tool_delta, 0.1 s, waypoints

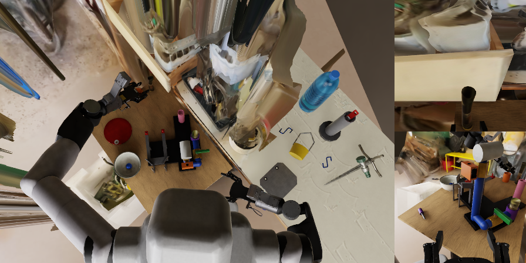R 102 1152 154, -89 26 36, 37 0 93, 70. L -211 1199 559, 59 53 62, 68 9 -73, 39. Camera 1223, 1 95 30, 100 -1 0

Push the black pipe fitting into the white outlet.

R500500500499500501500 L502502541500500500501
